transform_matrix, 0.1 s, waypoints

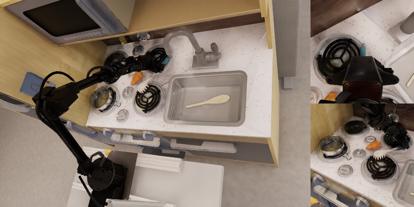R 408 -90 103, 49 -35 -80, -57 -82 1, 32. Camera -8 -500 767, 32 48 -81, 17 -87 -46
matrix: 0.662 -0.570 0.487 0.408 -0.453 -0.822 -0.346 -0.090 0.597 0.009 -0.802 0.103; gripper: 0.032

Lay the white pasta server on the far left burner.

matrix: 0.666 -0.561 0.491 0.407 -0.450 -0.828 -0.335 -0.088 0.594 0.002 -0.804 0.101; gripper: 0.000
